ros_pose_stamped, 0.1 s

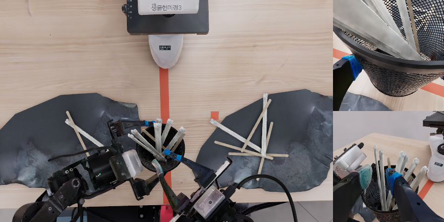R 222 1 190, 73 68 -6, 66 -73 -17, 19. L 236 6 84, 32 -88 -35, -94 -34 0, 85. Camera 299 -10 706, 1 0 -100, -4 -100 0
right_pose: {position: {x: 0.2218, y: 0.0013, z: 0.1904}, orientation: {x: -0.697, y: -0.206, z: -0.616, w: 0.305}}
right_gripper: {position: 0.0195}
left_pose: {position: {x: 0.2365, y: 0.0058, z: 0.0837}, orientation: {x: 0.673, y: -0.473, z: 0.466, w: 0.326}}
left_gripper: {position: 0.0852}

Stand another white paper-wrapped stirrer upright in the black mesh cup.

right_pose: {position: {x: 0.2216, y: 0.0017, z: 0.1905}, orientation: {x: -0.696, y: -0.207, z: -0.617, w: 0.304}}
right_gripper: {position: 0.0197}
left_pose: {position: {x: 0.2366, y: 0.0058, z: 0.0838}, orientation: {x: 0.673, y: -0.473, z: 0.466, w: 0.326}}
left_gripper: {position: 0.0441}
